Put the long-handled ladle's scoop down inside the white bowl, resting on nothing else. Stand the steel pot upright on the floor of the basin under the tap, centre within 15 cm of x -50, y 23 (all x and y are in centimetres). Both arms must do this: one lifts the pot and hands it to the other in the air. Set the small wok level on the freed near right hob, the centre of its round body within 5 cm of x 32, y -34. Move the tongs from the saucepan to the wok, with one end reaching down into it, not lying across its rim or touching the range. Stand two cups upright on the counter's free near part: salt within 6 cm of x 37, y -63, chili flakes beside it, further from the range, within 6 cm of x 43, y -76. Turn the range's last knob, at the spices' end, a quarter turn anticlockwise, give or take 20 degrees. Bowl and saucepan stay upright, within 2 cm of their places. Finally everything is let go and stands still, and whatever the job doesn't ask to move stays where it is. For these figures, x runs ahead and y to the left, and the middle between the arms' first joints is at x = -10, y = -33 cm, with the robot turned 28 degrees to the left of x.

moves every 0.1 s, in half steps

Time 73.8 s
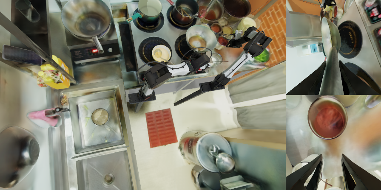C575 R732766444500597526600501496047 L618710384538544581484590459031

R526490539496542500500 L501542508508478505490
R523490532496538500500 L493540509510478505490
R521490528496534500500 L485544511509478507490
R521490530498532498500 L483548510509478509490
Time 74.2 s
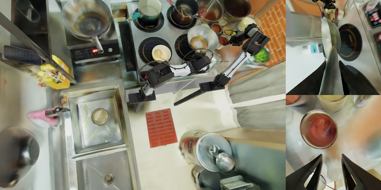C575 R736766450504597525597502477047 L621711384539542582488591460031

R517490528498526498500 L479554508507480513490
R512490519498520498500 L477556508505480515490
R512490517498516496500 L477558506505482515490
R513490515498514496500 L477560506505482515490
